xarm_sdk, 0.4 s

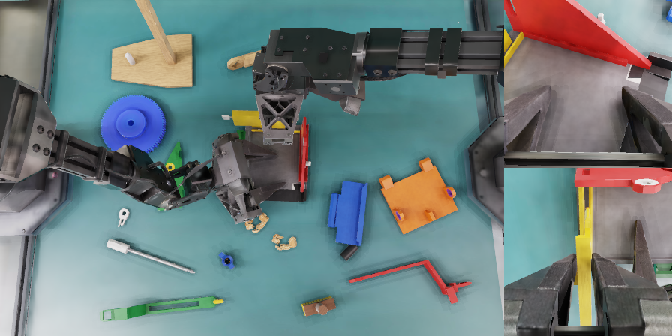R 99 -17 89, 0 0 -100, -100 4 0, 10. L 16 -13 17, 26 -84 -47, -96 -29 0, 51. Camera -156 -7 792, 22 4 -97, 0 -100 -5
right.set_servo_cartesian([98.8, -17.2, 88.8, -179.9, 0.2, -92.2])
right.set_gripper_position(112)
left.set_servo_cartesian([16.0, -12.9, 17.1, -179.6, -61.9, -73.4])
left.set_gripper_position(585)

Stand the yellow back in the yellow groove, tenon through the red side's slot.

right.set_servo_cartesian([98.4, -17.9, 83.7, -180.0, -0.5, -92.1])
right.set_gripper_position(0)
left.set_servo_cartesian([19.1, -6.5, 9.3, -179.6, -60.4, -72.9])
left.set_gripper_position(577)
